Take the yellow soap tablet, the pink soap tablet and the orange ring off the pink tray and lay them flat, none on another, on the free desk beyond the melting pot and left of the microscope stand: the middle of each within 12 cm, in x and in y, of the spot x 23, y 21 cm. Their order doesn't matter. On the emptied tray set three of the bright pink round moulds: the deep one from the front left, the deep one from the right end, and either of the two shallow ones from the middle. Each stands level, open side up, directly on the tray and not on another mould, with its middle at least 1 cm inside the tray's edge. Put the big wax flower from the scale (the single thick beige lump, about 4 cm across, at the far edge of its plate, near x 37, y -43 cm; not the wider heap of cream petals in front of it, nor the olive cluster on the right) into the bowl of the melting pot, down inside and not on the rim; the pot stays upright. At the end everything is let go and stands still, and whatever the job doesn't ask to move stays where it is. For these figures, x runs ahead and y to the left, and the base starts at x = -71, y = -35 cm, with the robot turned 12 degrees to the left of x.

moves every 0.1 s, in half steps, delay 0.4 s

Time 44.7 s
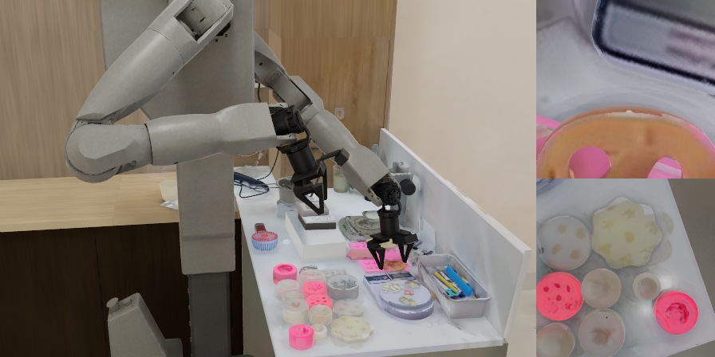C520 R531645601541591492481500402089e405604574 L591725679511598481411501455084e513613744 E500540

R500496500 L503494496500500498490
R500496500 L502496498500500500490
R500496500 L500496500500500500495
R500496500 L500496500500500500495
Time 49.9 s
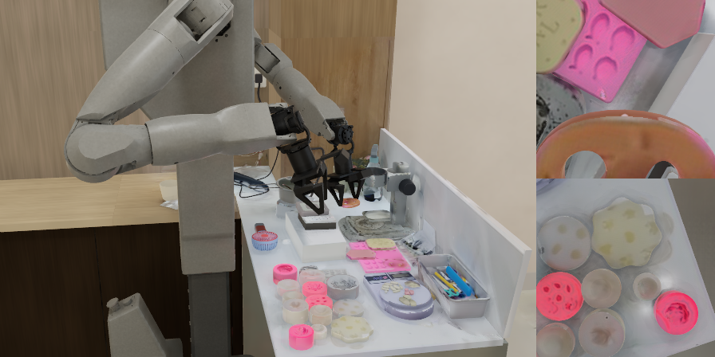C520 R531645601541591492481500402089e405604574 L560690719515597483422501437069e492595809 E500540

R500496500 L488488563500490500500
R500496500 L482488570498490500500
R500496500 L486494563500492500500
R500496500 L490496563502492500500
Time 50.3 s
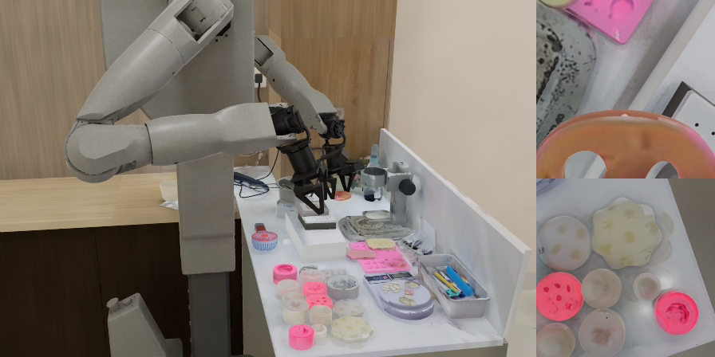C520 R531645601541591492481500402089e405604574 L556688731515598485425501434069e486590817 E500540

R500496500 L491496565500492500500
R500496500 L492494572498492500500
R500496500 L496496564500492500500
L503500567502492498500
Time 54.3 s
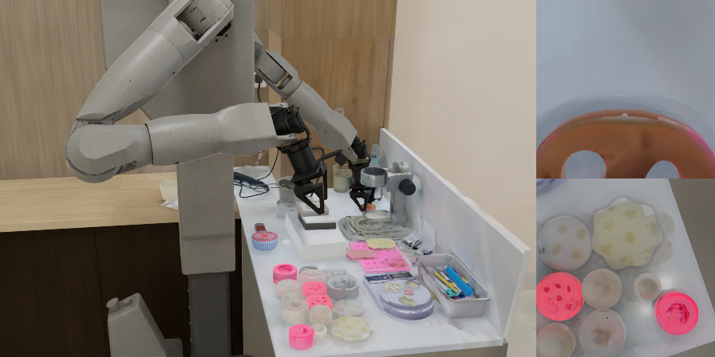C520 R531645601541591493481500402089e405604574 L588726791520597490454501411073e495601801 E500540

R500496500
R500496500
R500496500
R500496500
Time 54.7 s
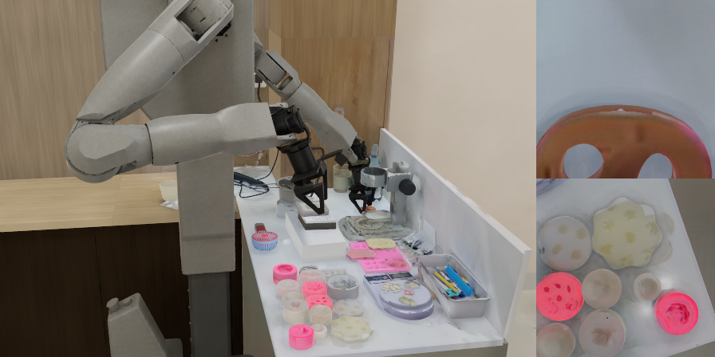C520 R531645601541591493481500402089e405604574 L587726790520597490454501411084e493600804 E500540

R500496500 L500496498
R500496500
R500496500
R500496500
R500496500
R500496500
R500496500
R500496500
R500496500
R500496500
R500496500
R500496500
R500496500
R500496500
R500496500
R500496500
R500496500
R500496500
R500496500 L493464503
R500496500 L487430508
R500496500 L473402516500494502500
R500496500 L473388530502488500500
R500496500 L457384513500488500496
R500496500 L441390488500490500500
R500496500 L428406456500488502500
R500496500 L417428436499488504500
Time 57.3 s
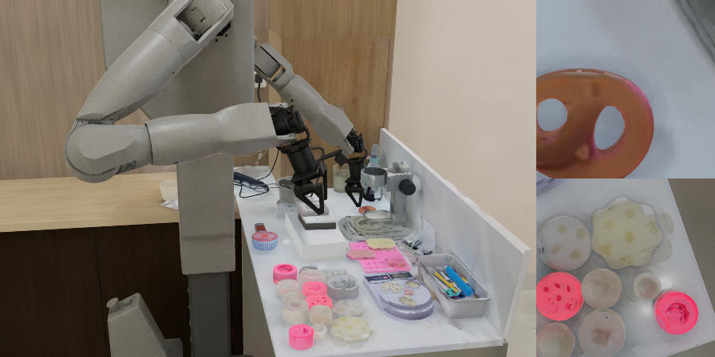C520 R531645601541591492481500402089e405604574 L582710790520598492457501410084e485594814 E500540

R500496500 L429456426497490506500
R500496500 L445474428497492506500
R500496500 L460480433499492504500
L474484451e505488505
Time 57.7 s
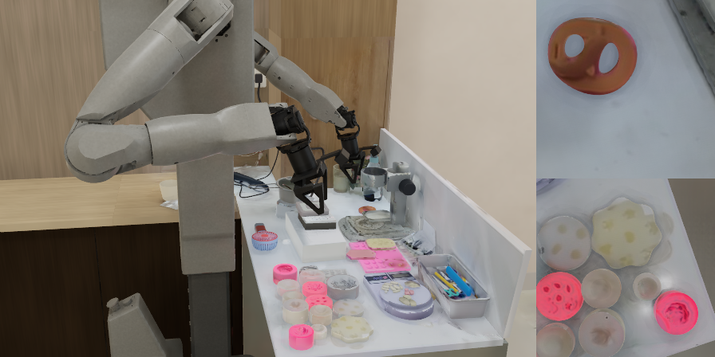C520 R531645601541591492481500402089e405604574 L574692784522597495465503406081e475588824 E500540

R500496500 L481486442496496501500e516488501
R500496500 L492478440500492500500
R500496500 L501468429500490498500
R500496500 L497482433496494499500
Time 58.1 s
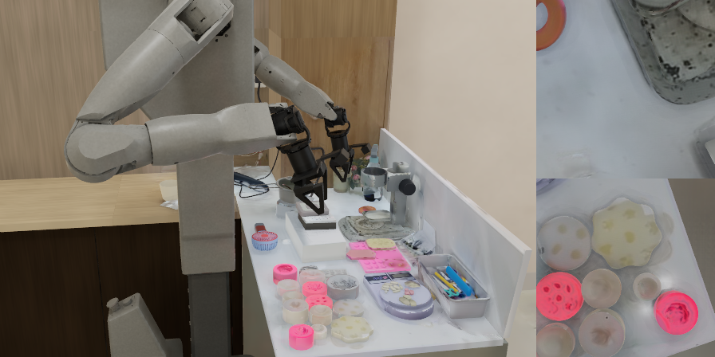C520 R531645601541591492481500402089e405604574 L563689771519598495470501405081e470589825 E500540

R500496500 L487496429495496503500e525504486
L485500431497492504500e531504483
R500496500 L496490422500492502500
R500496500 L515480436496494497500
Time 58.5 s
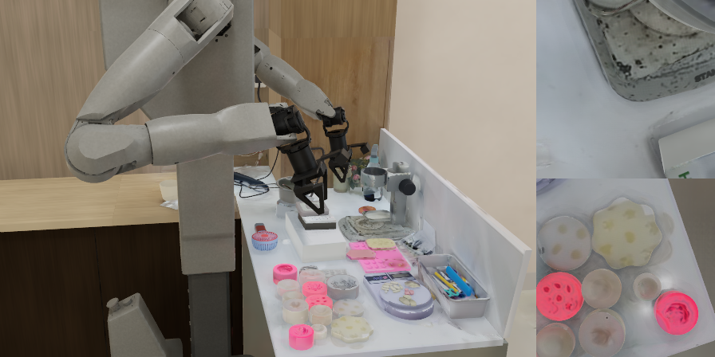C520 R531645601541591492481500402089e405604574 L562685759520598496476501403081e473590823 E500540

R500496500 L511486433496494497500
R500496500 L501498431498492500500e539506474
R500496500 L501500421500492502500e548508467
R500496500 L505494434
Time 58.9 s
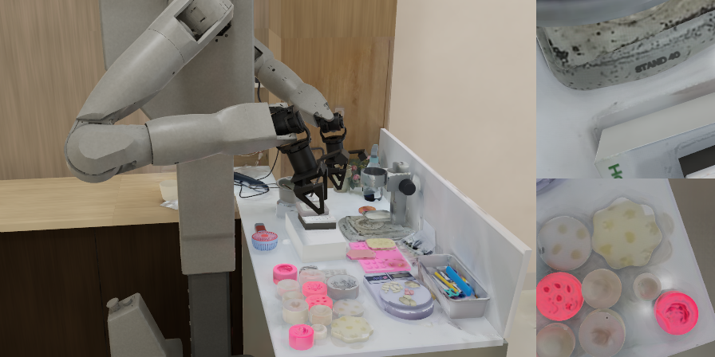C520 R531645601541591492481500402089e405604574 L560686747518598497481501402081e478593819 E500540

R500496500 L521490436498494498500
R500496500 L517500436498490500500
R500496500 L511508423498490502500e550512455
R500496500 L501506429e548498467
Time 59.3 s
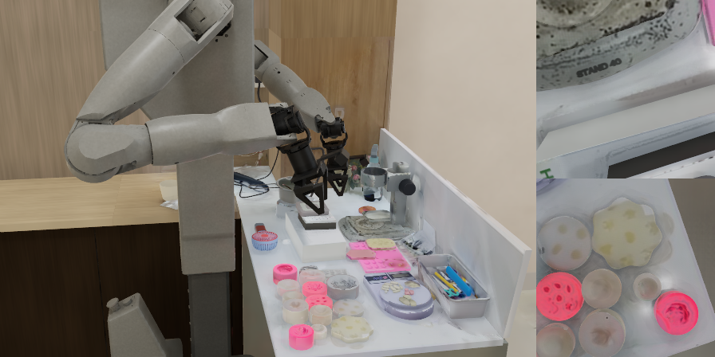C520 R531645601541591492481500402089e405604574 L558688735516599498485501401081e483596814 E500540

R500496500 L508504437500498500500
R500496500 L522506441500492498500
R500496500 L524514429500490500500
R500496500 L515504435
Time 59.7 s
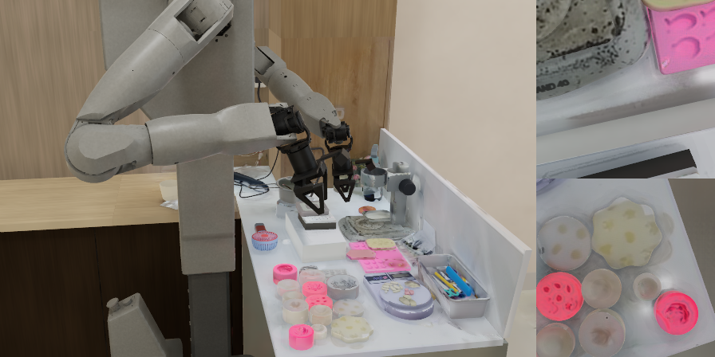C520 R531645601541591492481500402089e405604574 L558690723515599498490500400081e490600806 E500540

R500496500 L524504439498498498500
R500496500 L528516442498494498500
R500496500 L522532439500492500500
R500496500 L507522444
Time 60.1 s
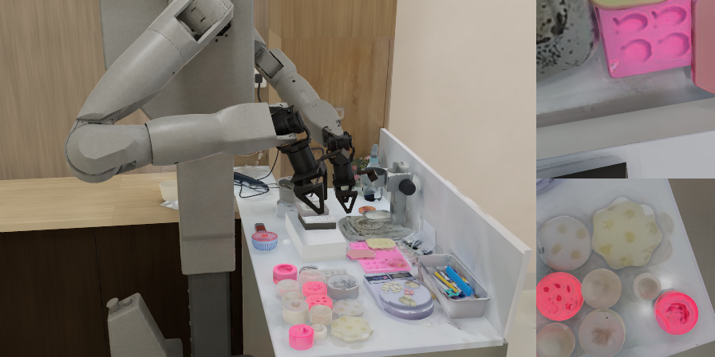C520 R531645601541591492481500402089e405604574 L559694713514599500495501400081e499600798 E500540

R500496500 L504528452498498502500
R500496500 L509536467
R500496500 L510542475500496500500e487536457
R500496500 L504524478e483530469
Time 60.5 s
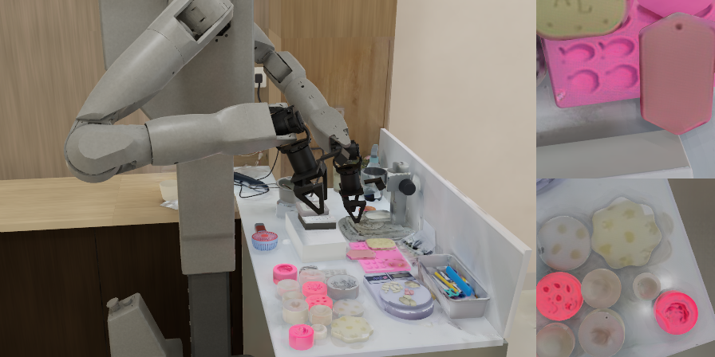C520 R531645601541591492481500402089e405604574 L565699701516599501499501400081e506603788 E500540

L493526483
R500496500 L493526493
R500496500 L504522499
R500496500 L506516499
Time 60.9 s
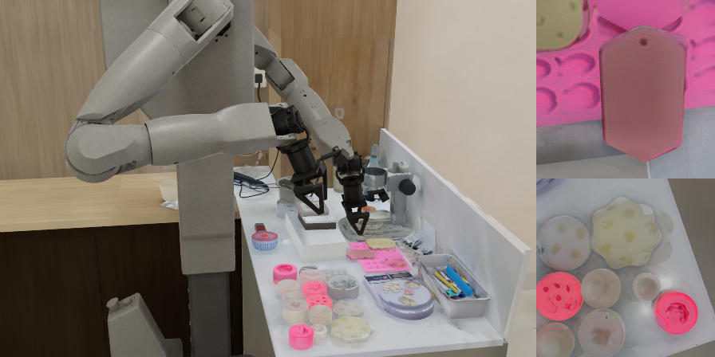C520 R531645601541591492481500402089e405604574 L567705698517598501503500400081e506607782 E500540

R500496500 L503514496
R500496500 L499514496
L499514496500500502500e490512488
L499512496e488512488
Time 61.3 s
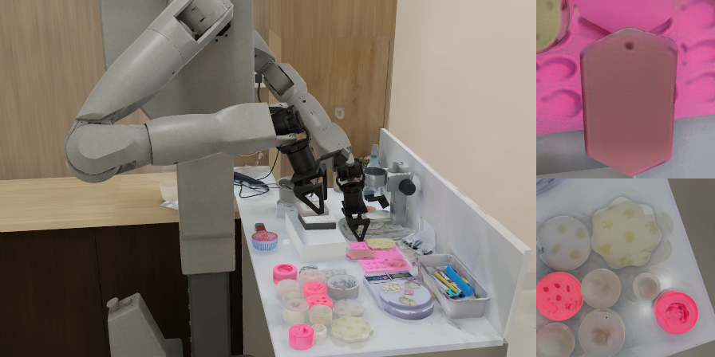C520 R531645601541591492481500402089e405604574 L568709698517599501502500400081e505609779 E500540

R500496500 L495512495
R500496500 L497504495
L501498496
R500496502 L501496496
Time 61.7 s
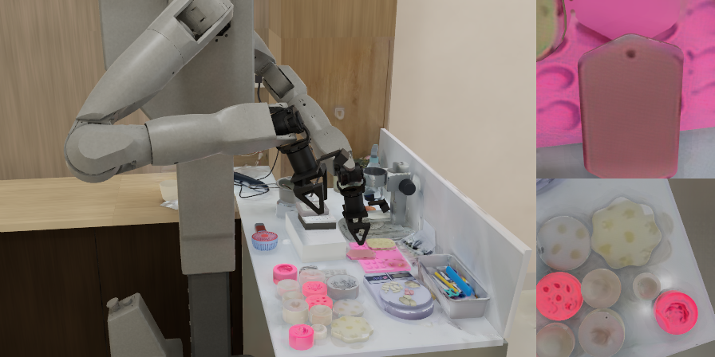C520 R531645601541591492481500402089e405604574 L568712698516599501503501400081e504611778 E500540

L503496496
R500496500 L500496498
L502494498
R502496500 L500494500
R502496500 L500496500
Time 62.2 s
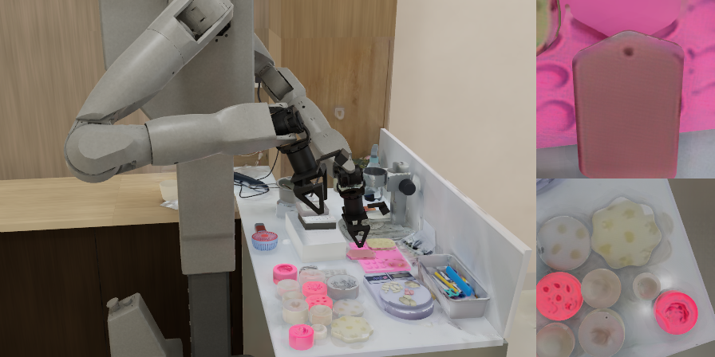C520 R531645601541591492481500402089e405604574 L567713697516599501502500400081e503612776 E500540

R500496500
hold
L500496500
L502496500
R500496500
hold
hold
R500496500 L500496500
R500496500 L500496500
R500496500
hold
R500496500 L500496500
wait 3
R500496500
R500496500
R500496500 L506516501
R500496500 L510530502
R500496500 L514534502
R500496500 L500522498
L497518495e486514484
R500496500 L498518498e484514483
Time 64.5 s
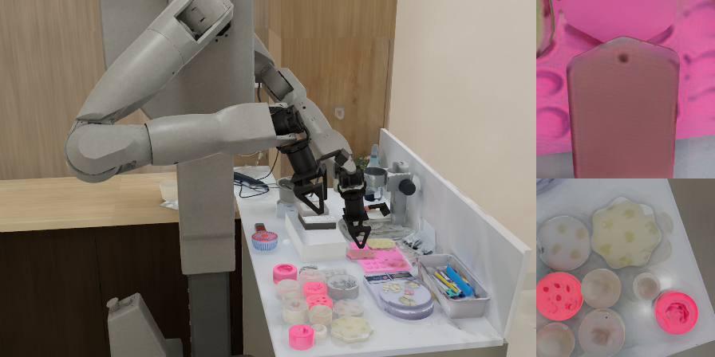C520 R531645601541591492481500402089e405604574 L570717698516599500503500400081e503613775 E500540

R500496500 L494522497
R500496500 L496518497
L498514498
L500514498
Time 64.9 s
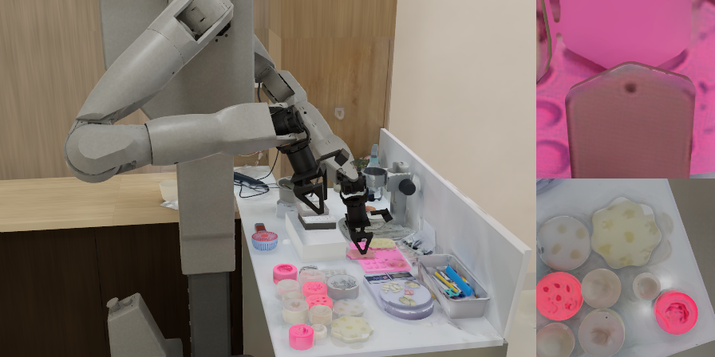C520 R531645601541591492481500402089e405604574 L571720698516599500503500400081e503614772 E500540

R500496502 L498514498
R500496502 L496510499
L496504499500500500495e489506494
L496500497500500500495e488506496
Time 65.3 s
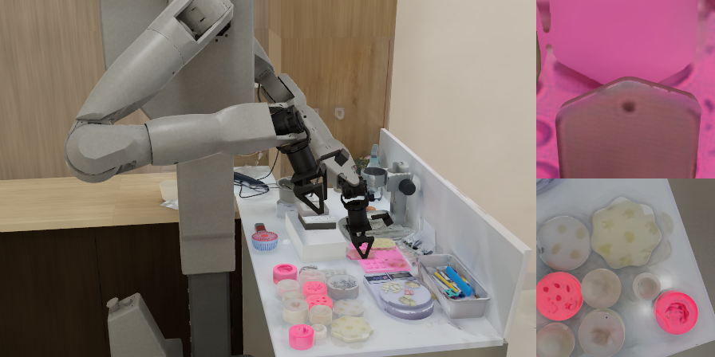C520 R531645601541591492481500402089e405604574 L571724697516599500503500400081e502616769 E500540

L492502499500500502490
L496500501500500500490
L498498502500500500490
L502496500500500500490
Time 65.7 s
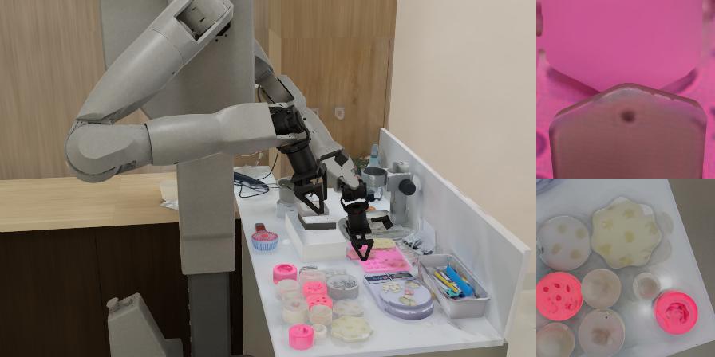C520 R531645601541591492481500402089e405604574 L570725697516599500502500400075e502617768 E500540

R500496500 L500498500500500500490
L500498500500500500490
L500498500500500500490
L500496500500500500490
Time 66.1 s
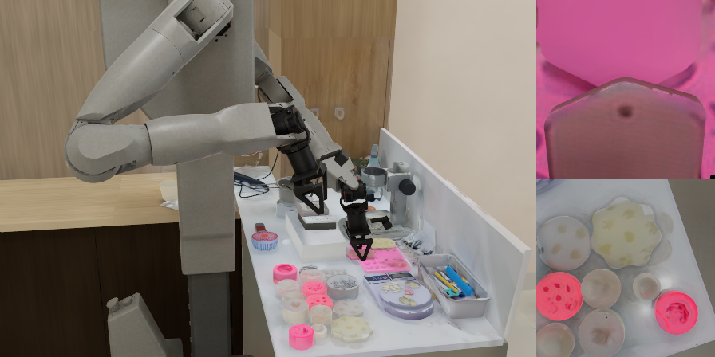C520 R531645601541591492481500402089e405604574 L570725697516599500502500400059e501617768 E500540

L500496500500500500495
L498496500500500500495
L498498500500500500495
L498498500500500500505
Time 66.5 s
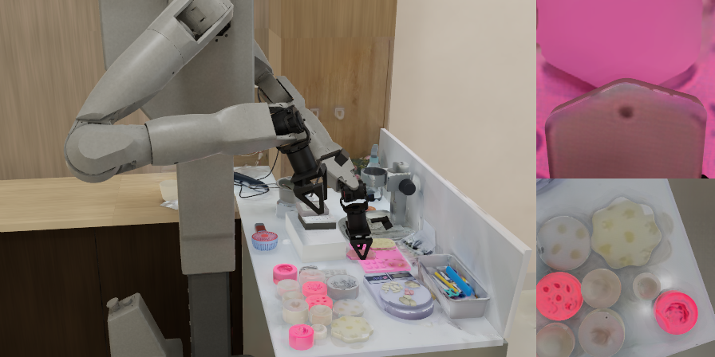C520 R531645601541591492481500402089e405604574 L570726697516599500502500400054e501617768 E500540

hold
hold
hold
R502496500
hold
R500496500
L500496500
L500496500
R500496500 L502496500
R500496500 L500496500
L500496500
L500496500
R500496500 L500496500
R500496500 L500496500
L502496502
L502496502
R500496500 L500496500
L500496500
R500496500
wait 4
R500496500 L500462500
L500426500
L498400512
R500496500 L498392526
R500496500 L489392555502502500500
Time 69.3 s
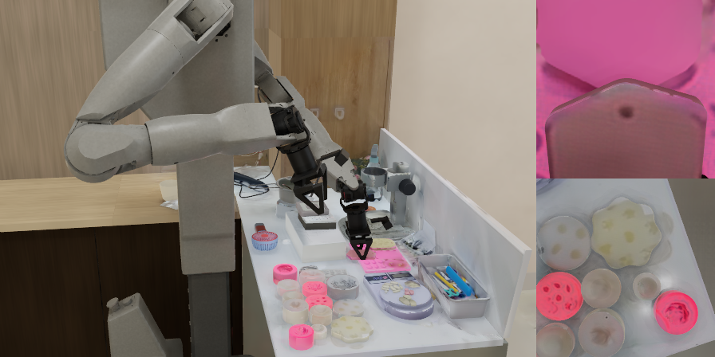C520 R531645601541591492481500402089e405604574 L570724697516599501502501400054e501616770 E500540

L478398575
L484418585503502496500
L492430586e496432590
L487444583501500496500
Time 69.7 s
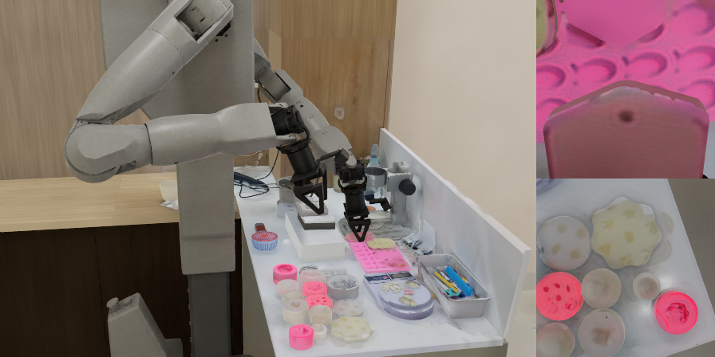C520 R531645601541591492481500402089e405604574 L566705698514599499501499400054e501611781 E500540

R500496500 L490466559
R500496500 L485476556502500500500
L477478557
L471478566500504500500e448480556
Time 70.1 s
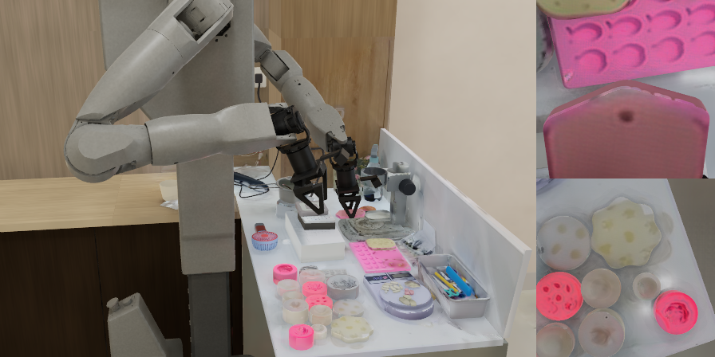C520 R531645601541591492481500402089e405604574 L562693712516599499500499400054e501600797 E500540

L484484562e454484545
L478490563
R500496500 L468490560
L467486568500504500500
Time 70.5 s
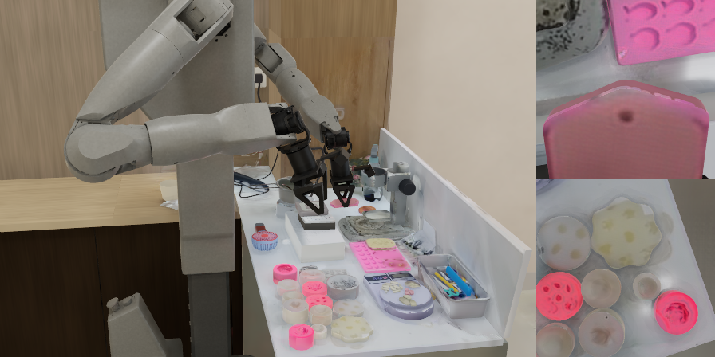C520 R531645601541591492481500402089e405604574 L557690722515599499498500400054e496595807 E500540

L478492563
R500496500 L483492566e456480535
L484486564e450480536
L474488571498502502500
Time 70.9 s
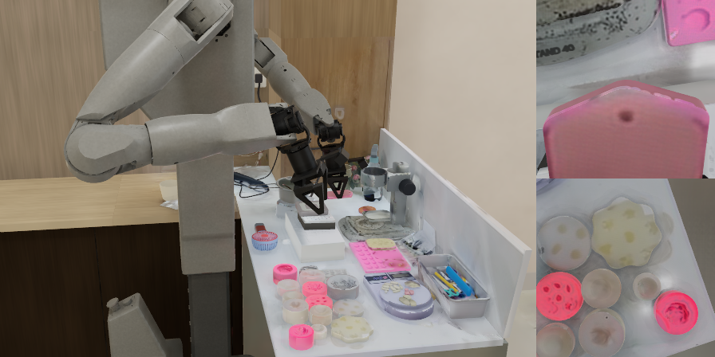C520 R531645601541591492481500402089e405604574 L553688733516599499497499400054e487592815 E500540

L482494564
L497492566
R500496500 L507490566502502498500
L510488577
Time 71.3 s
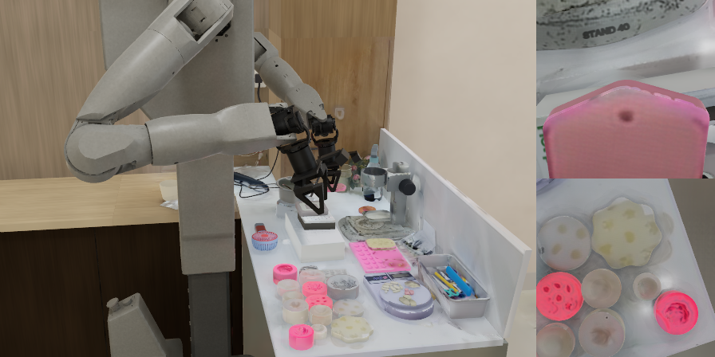C520 R531645601541591492481500402089e405604574 L548687747516599499496499400054e479587823 E500540

R500496500 L510488560e473482518
L521500556502500498500e482492509
L528514551
R500496500 L531522560500504502500
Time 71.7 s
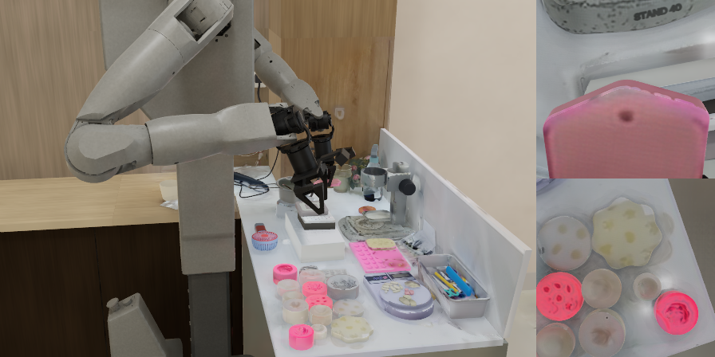C520 R531645601541591492481500402089e405604574 L548686757515599498495499400054e474584827 E500540

R500496500 L526512551
L530520541
L536530538
L539542547
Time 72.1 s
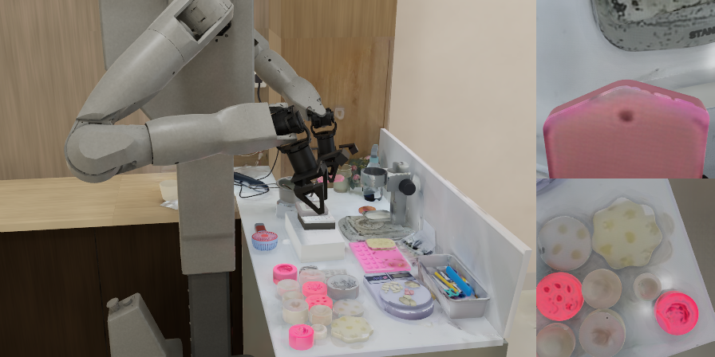C520 R531645601541591493481500402089e405604574 L552689768515599498494499400054e471582828 E500540

R500496500 L527528533
L526534525500502498500
L527546523
L528560529
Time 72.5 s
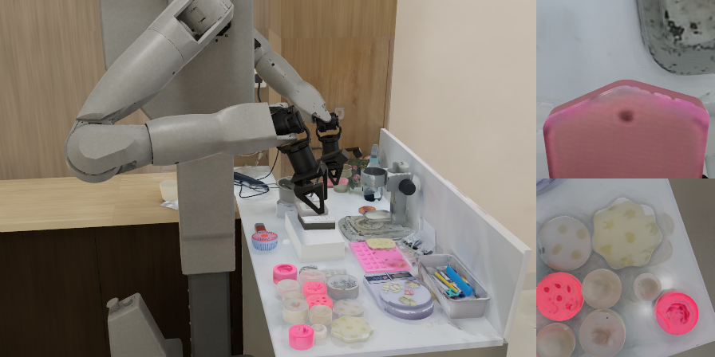C520 R531645601541591493481500402089e405604574 L558696777515599499494500400054e473583827 E500540

L519542519500502500500
L514546510e508530473
R500496500 L511554506e507536469
L501562506
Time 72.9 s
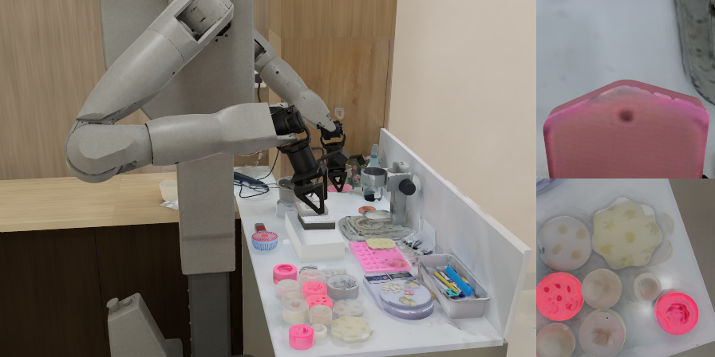C520 R531645601541591493481500402089e405604574 L562705783516599499493500400054e476587824 E500540

L498544500
R500496500 L502532498
L507526497
L507524497
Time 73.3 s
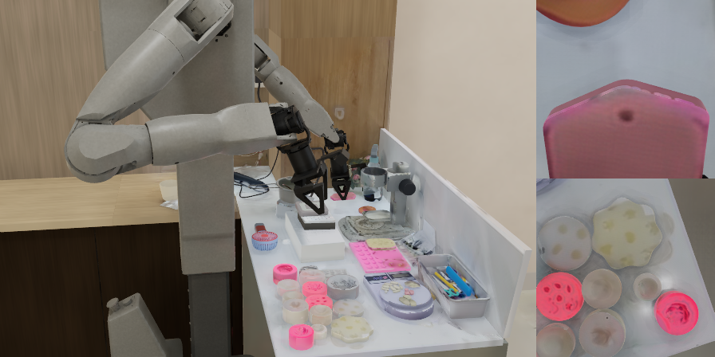C520 R531645601541591493481500402089e405604574 L564716786515599499492500400054e479592819 E500540

L505518495
L503516496
L502512498
R500496500 L502512498e496512487
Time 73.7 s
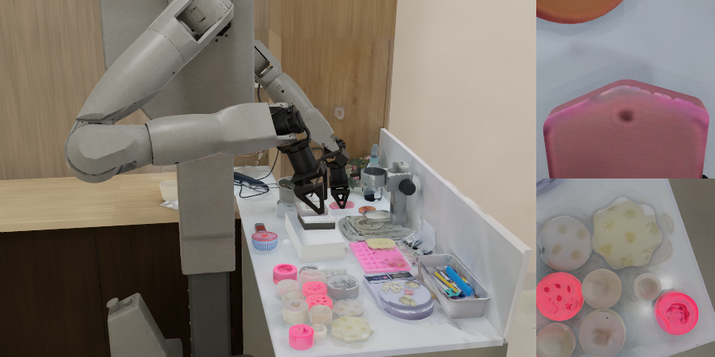C520 R531645601541591493481500402089e405604574 L565721786516599499492500400054e480595816 E500540

R500496500 L503512496e496514487
R500496500 L495514495
L499506496500502500518
R500496500 L503500496500502500518
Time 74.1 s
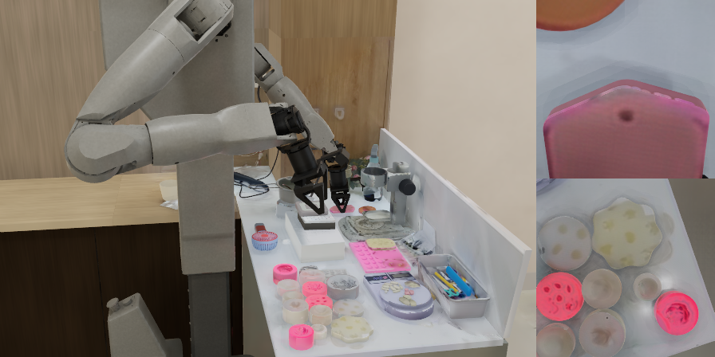C520 R531645601541591493481500402089e405604574 L565725786516599499492500400054e481598814 E500540

L504496499500502500513
R500496500 L504494499
L502494498
L502496498
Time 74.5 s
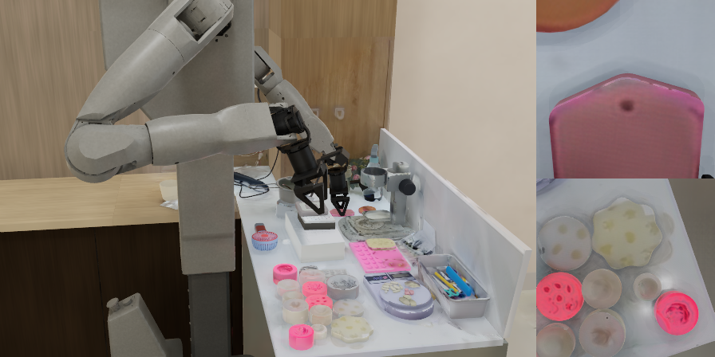C520 R531645601541591493481500402089e405604574 L565727786516599499492500400069e481599812 E500540

L502496500
L502496498
L502496498
L502496498
L502496500
R500496500 L502496500
L502496500
R500496500 L500496500
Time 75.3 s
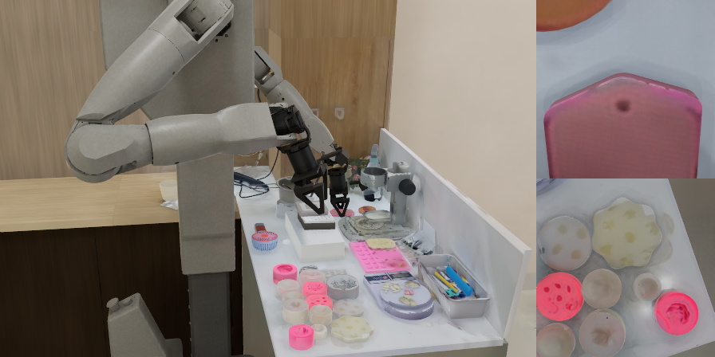C520 R531645601541591493481500402089e405604574 L564727785516599498491500400070e480599813 E500540

R500496500 L500496500
R500496500 L500496500
L500496502
L500496500
L500496500
L500496502
L500496502
R500496500 L500496500
L500496500
L500496500
L500496500
R500496500 L500496502
R500496500
L496462501
L489428502
R500496500 L484400501500496498500
L487386506501492494500
R500496500 L485384481499494492520
L479388458497494491520
L482404426498494489512
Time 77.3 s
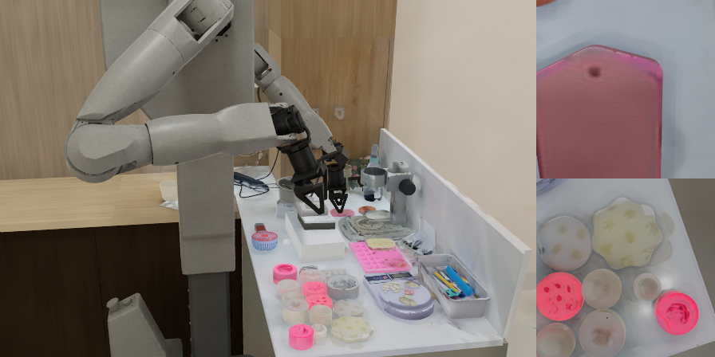C520 R531645601541591493481500402089e405604574 L562717784516599499491500400070e477595818 E500540

L487418407498494488500
L489448405497494491500
R500496500 L490468411497496495500e497524483
R500496500 L495478422499496496500e502530478
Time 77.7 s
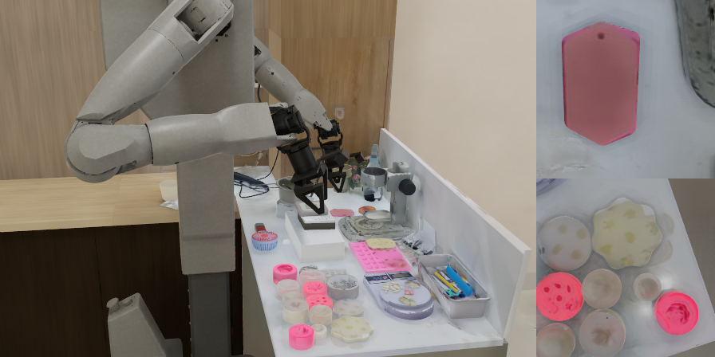C520 R531645601541591493481500402089e405604574 L560695778522597501497502400089e470588825 E500540

L490488438
R500496500 L493490434496498499500
L503488432498494500500
L503490419
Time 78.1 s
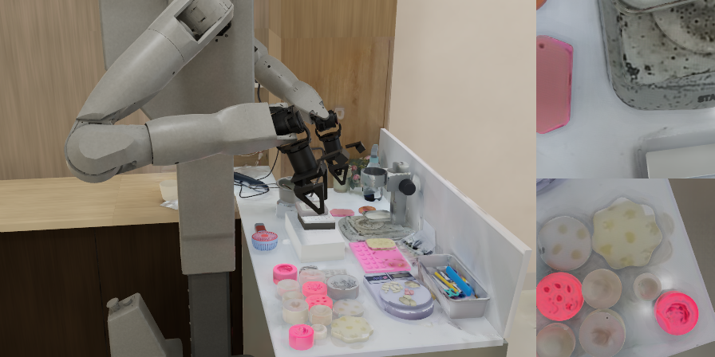C520 R531645601541591493481500402089e405604574 L561686760529596501501501400089e470590824 E500540

L502492427496498499500
R500496500 L507494430498496500500
R500496500 L509498433499494504500
L513500421497496504500
